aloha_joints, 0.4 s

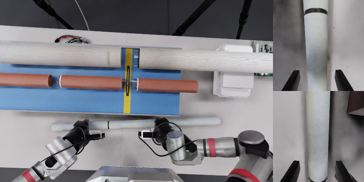R joints -42 -52 94 -120 176 -59 100, 126 -119 53, 19 21 -96, 98 8 21, 60. L joints 14 52 -36 -120 -169 -44 -53, 97 239 50, 21 -18 -96, -98 -8 -20, 60. Camera 309 23 1095, -1 -2 -100, 5 -100 2
[0.246, 0.906, -0.634, -2.092, -2.958, -0.767, -0.921, 0.70, -0.734, -0.903, 1.647, -2.088, 3.075, -1.024, 1.743, 0.70]

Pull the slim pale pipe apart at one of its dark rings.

[0.244, 0.865, -0.613, -2.055, -2.937, -0.760, -0.863, 0.70, -0.695, -0.881, 1.611, -2.041, 3.076, -1.004, 1.707, 0.70]
